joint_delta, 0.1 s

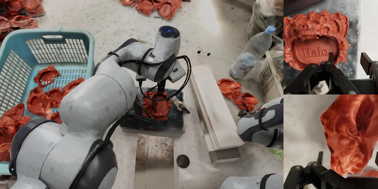R joints -31 8 -14 -165 -14 187 14, 302 -570 23, 16 -17 -97, 70 72 -1, 88. L joints -34 36 -10 -86 7 121 65, 526 -172 150, 0 0 -100, 93 -38 0, 50. Camera 84 26 954, 47 -11 -88, -24 -97 0

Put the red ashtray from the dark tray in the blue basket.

R507459491489499468497501 L499515501479504534495499
